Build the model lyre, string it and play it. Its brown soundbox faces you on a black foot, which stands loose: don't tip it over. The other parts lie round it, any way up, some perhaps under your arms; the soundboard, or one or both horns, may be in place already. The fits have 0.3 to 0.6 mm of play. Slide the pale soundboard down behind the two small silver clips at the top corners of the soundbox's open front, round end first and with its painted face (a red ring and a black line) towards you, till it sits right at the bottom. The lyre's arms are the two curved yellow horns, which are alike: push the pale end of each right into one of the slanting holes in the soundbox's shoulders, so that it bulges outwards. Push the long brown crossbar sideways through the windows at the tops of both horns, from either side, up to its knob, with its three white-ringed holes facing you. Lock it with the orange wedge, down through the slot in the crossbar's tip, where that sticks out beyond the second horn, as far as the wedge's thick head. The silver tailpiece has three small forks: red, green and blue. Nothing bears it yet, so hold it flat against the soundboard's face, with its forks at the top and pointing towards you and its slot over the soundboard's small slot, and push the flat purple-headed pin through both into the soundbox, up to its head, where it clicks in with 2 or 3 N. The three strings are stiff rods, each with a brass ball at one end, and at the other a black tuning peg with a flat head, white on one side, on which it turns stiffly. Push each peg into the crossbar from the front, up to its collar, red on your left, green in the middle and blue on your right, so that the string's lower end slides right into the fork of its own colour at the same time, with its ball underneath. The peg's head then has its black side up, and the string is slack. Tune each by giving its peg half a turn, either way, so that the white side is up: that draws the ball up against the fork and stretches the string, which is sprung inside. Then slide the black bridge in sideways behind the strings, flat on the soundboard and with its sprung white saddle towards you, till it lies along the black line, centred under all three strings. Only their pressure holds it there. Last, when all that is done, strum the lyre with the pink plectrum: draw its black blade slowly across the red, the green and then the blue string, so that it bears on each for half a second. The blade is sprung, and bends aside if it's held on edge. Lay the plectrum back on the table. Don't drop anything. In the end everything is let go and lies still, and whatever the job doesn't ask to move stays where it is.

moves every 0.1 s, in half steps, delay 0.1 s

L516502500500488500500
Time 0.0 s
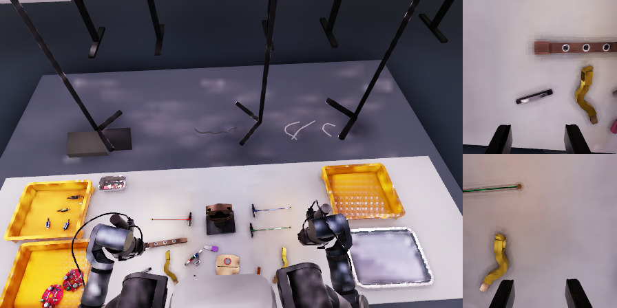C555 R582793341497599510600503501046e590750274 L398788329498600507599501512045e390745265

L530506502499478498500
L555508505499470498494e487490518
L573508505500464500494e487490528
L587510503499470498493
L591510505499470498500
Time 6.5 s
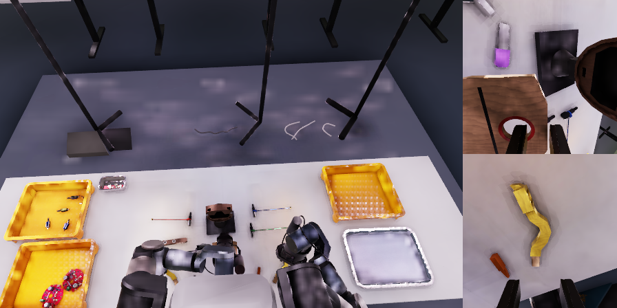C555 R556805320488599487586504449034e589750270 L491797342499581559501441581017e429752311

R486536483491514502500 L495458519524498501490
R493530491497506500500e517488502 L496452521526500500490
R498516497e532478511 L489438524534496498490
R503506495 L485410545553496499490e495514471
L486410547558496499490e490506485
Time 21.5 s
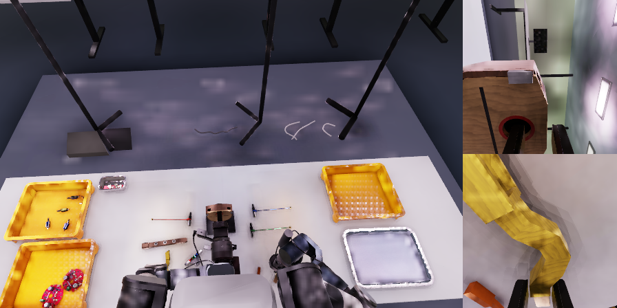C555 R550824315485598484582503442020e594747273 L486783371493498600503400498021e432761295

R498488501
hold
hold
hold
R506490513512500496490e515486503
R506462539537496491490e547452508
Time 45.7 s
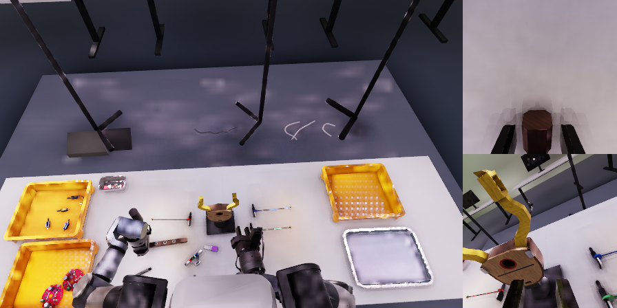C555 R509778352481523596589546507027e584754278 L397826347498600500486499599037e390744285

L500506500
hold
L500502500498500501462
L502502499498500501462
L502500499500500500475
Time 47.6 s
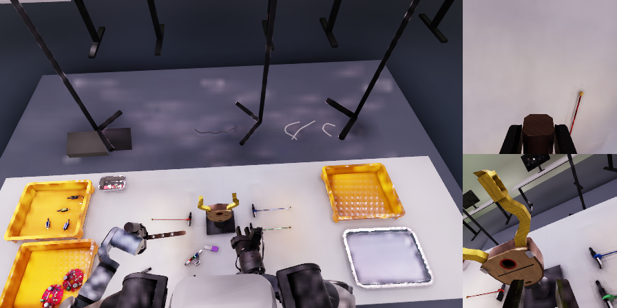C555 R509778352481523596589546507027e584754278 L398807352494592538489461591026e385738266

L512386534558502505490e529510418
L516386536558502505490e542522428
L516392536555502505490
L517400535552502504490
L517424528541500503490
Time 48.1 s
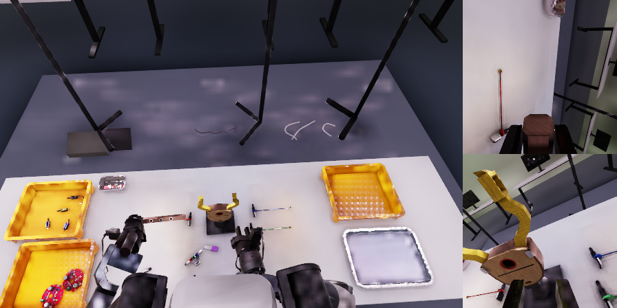C555 R509778352481523596589546507027e584754278 L401777362492559580494419559026e391740248

L515444519531500501490
L511460514524502501490
L509472511517502502490
L505486506508500501490e522516495
L504494502e516512498
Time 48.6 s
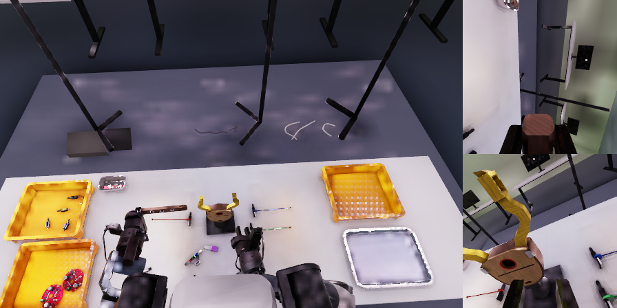C555 R509778352481523596589546507027e584754278 L404766366492539592496408539026e399745243

L501496502
L501496502
L501496502
L501496502
hold
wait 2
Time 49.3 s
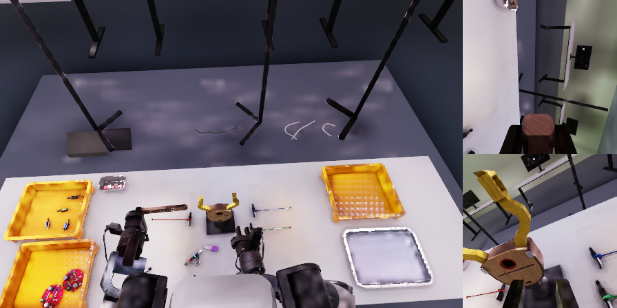C555 R509778352481523596589546507027e584754278 L404765366492538592496408538026e401746243

L498498501e503502500
L495494504506496501490e504504499
L489490506511492501490e509506498
L491490507514492502490e513508497
L489488509516492500490e516510498
L493484508518494501490e519512498
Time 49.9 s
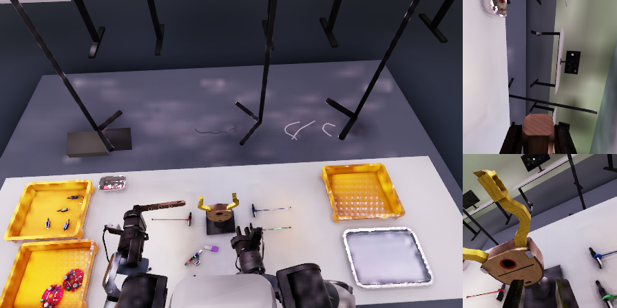C555 R509778352481523596589546507027e584754278 L402762368486529595495404529026e403747243

L501482507520494502490e523512497
L509484505521498504490e523512497
L519486505521502504490e523512497
L527492504515504503490e524512498
L532496505512506503490e523512500
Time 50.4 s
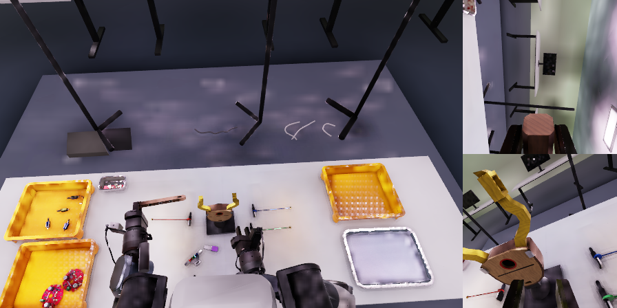C555 R509778352481523596589546507027e584754278 L404756370484510598497400509026e409750242

L535496503512508503490e522510498
L537502501510510503490e519508498
L532506502507508502490e517506499
L524506501504506502490e513506500
L516504500e507502499
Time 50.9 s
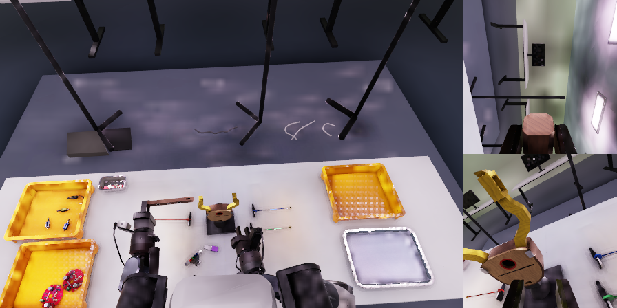C555 R509778352481523596589546507027e584754278 L413755370491499600500400499026e413753242

L507504499e503500500
L502504499
hold
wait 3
R494494502497490502500
R490490503491482505500
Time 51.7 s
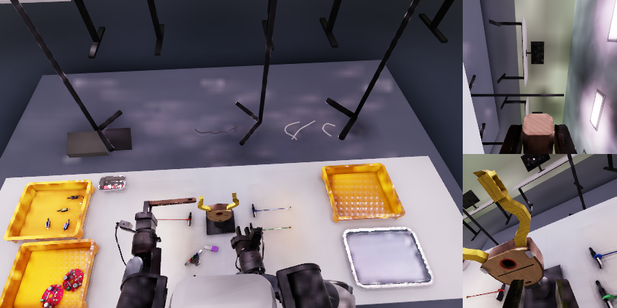C555 R509778352479523595588546508027e585753279 L414756370492499600500400499026e414753242

R481474508488472507500
R470464511486464511500
R460446517484458512500
R451436519483452514500
R448426521484452515500
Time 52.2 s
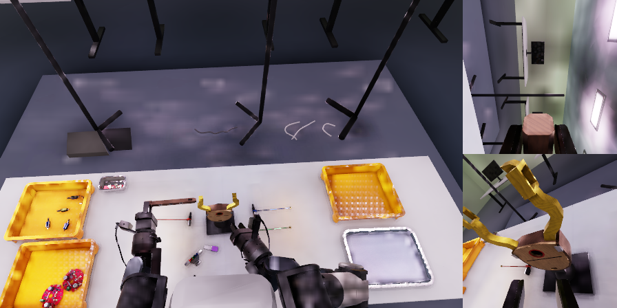C555 R501771354448534579578557527027e597741292 L414756370492499600500400499026e414753242

R449428520483454514500
R455436518486456514500
R464446519487460513500
R477466516489470509500
R485476510492478506500
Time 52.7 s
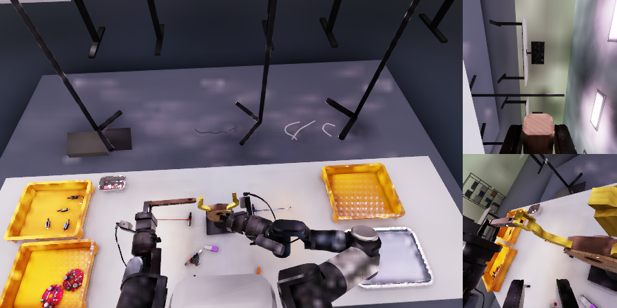C555 R489756357418535545555572543027e603719312 L414756370492499600500400499026e414753242

R491488505492484503500
R495490507497486502500
R498496504498492501500
hold
hold
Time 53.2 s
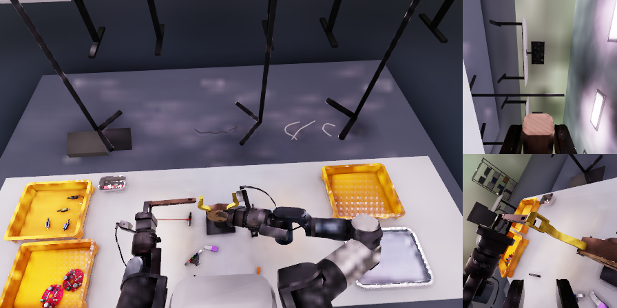C555 R487753357412535533547575546027e602712317 L414756370492499600500400499026e414753242

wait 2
L504502502497502500490
L510504503494502499490
L514500502
L514496502
L512496503
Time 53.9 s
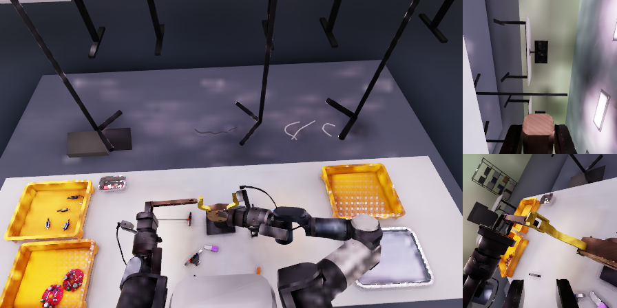C555 R487753358412535533547575546027e602711318 L416757370493502600500400502026e411752242

L514494502
L514494502
L514494502500500503490
L518494503
L525496503
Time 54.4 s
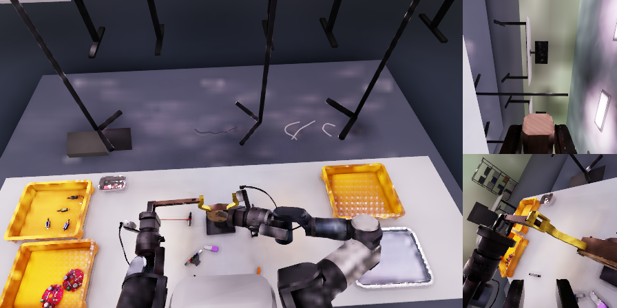C555 R487753358412535533547575546027e602711318 L418757370492503600501400503026e411752243

L532496502
L532498502
L528498503
L525500503
L517500502
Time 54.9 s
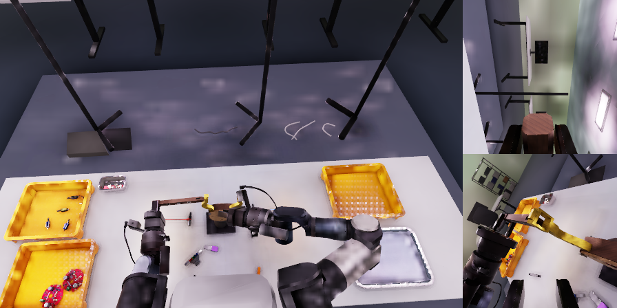C555 R487753358412535533547575546027e602711318 L423756371492502600501400503026e413754244

L511500501
L508500501
L508500501
L508500501
L508500501
L508500501
L508500501
L504498499
L502496499
L502496499
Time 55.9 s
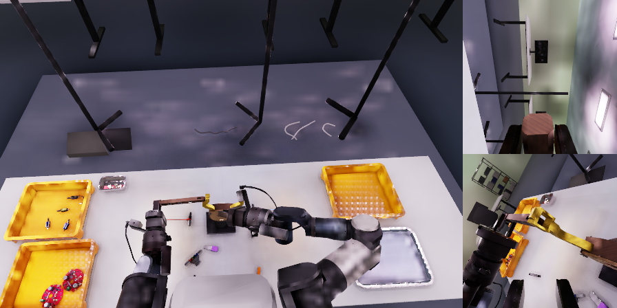C555 R487753358412535533547575546027e602711318 L424756371492502600501400502026e413754244

L503496500
hold
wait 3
L499496498
L495496497501498502490
L492498496
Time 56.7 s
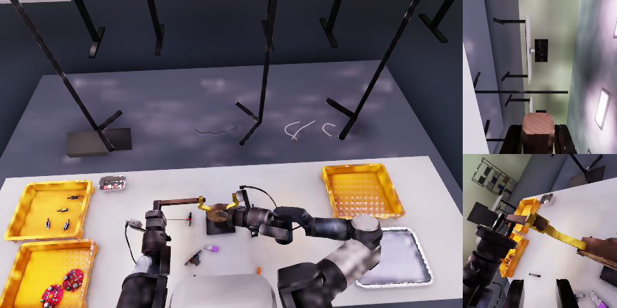C555 R487753358412535533547575546027e602711318 L424756371493502600501400502026e413753244

L492498496501496502490
L493498498
L494500499
L494500499
L494500499
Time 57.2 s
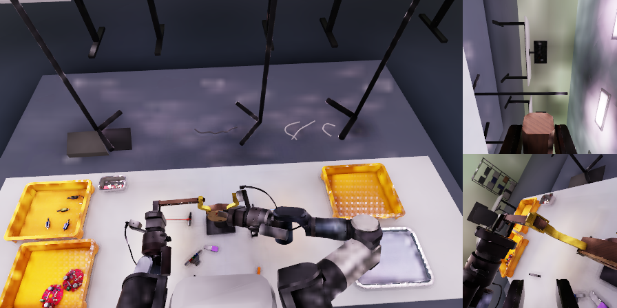C555 R487753358412535533547575546027e602711318 L424755370491502600502400502026e414754244

L496500501
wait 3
L504502502500502500490
L509502505
L512502506500504500490
L513504507
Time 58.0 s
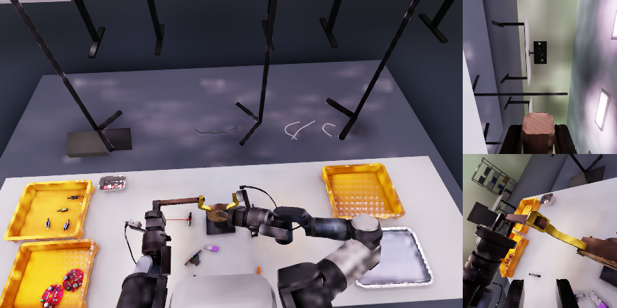C555 R487753358412535533547575546027e602711318 L424755371491501600502400502026e414754244

L508502504
L506502501
L504502499
L504502499
L504502499
L504502499
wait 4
L511500501
L520500502
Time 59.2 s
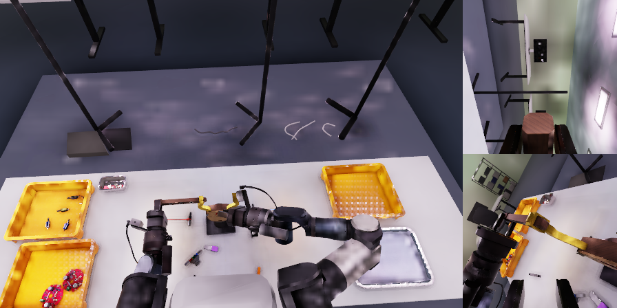C555 R487753358412535533547575546027e602711318 L425756371492501600502400502026e414754245

L525498503
L527496502
L527496502
L528498503
L522498503
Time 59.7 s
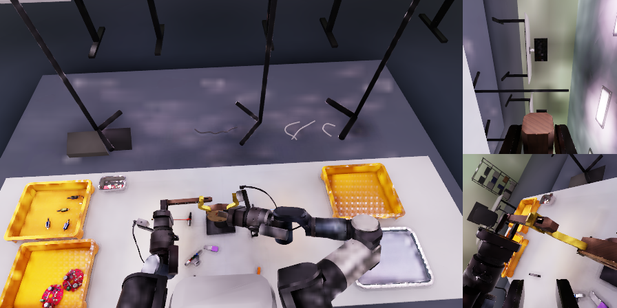C555 R487753358412535533547575546027e602711318 L432756372493502600503400502026e418756246

L517498502
L510496503
L504496502e491500507
Le489500506
L498496501
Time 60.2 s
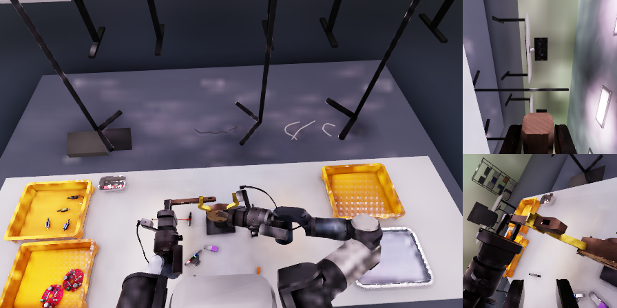C555 R487753358412535533547575546027e602711318 L435756372493502600502400502026e419757246

hold
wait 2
L508498501
L520498502
L528500503500498500490
L530500502
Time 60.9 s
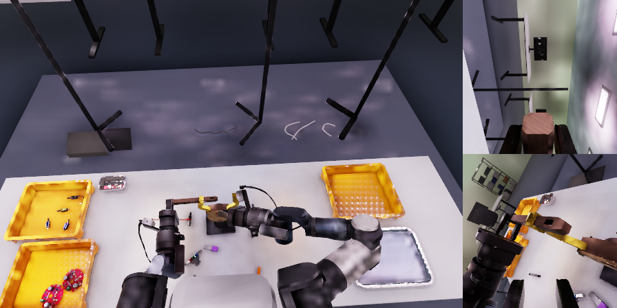C555 R487753358412535533547575546027e602711318 L437756372492501600503400502026e420757247

L531500501e498506514
L532502502501500502490e491504517
L530500502
L522502503
L511502501
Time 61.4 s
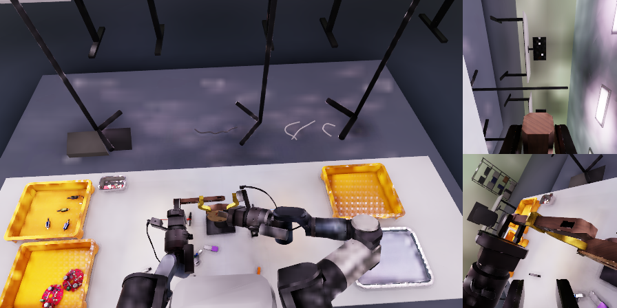C555 R487753358412535533547575546027e602711318 L445756372492501600503400501026e422759250

Le491500505
Le490498503
hold
hold
hold
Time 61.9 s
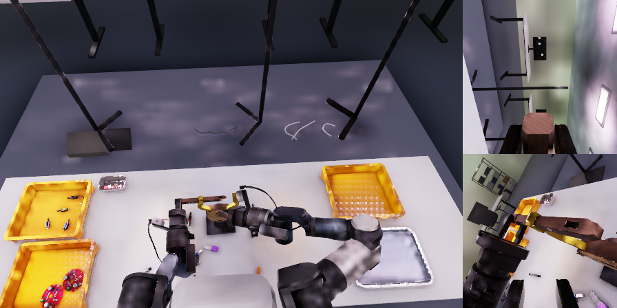C555 R487753358412535533547575546027e602711318 L445756372492501600503400501026e422759251

L508502501
L517502502499502498490
L520502502499502496490
L518502503e491502517
L518502503e485502520
L518500503
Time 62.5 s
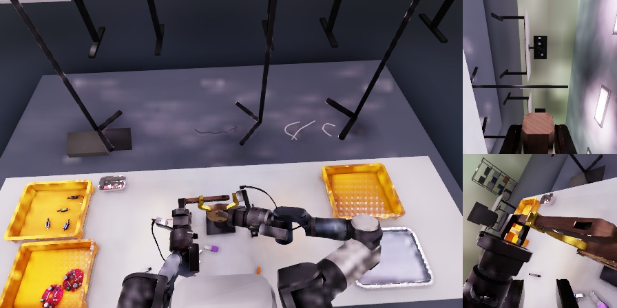C555 R487753358412535533547575546027e602711318 L449756373492501600501400501026e422760253

L516500500
L513500500
L511500501e491502515
L512500503e487502518
L514500502
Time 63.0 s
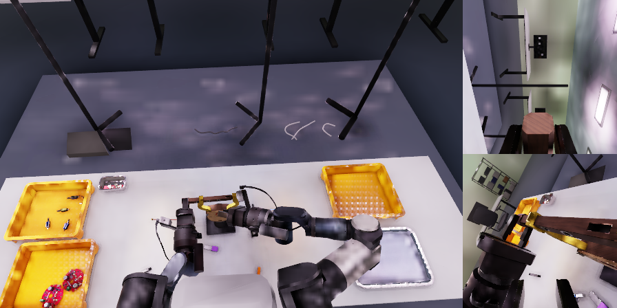C555 R487753358412535533547575546027e602711318 L453756373492501600501400501026e422761256

L514500502
L513500500
L513500500e493502513
L507502502e488500514
hold
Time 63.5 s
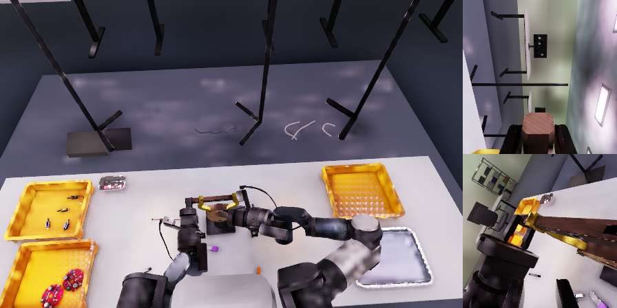C555 R487753358412535533547575546027e602711318 L456756373492501600501400501026e422761258

hold
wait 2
L506500501
L513500500
L516500500
L517500502e497502515
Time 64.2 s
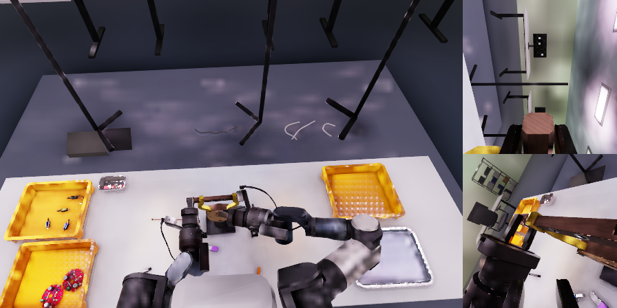C555 R487753358412535533547575546027e602711318 L458756374493501600501400501026e422762260

L517500502e495502519
L518500501
L516500500
L514500502
L508500501e493500513
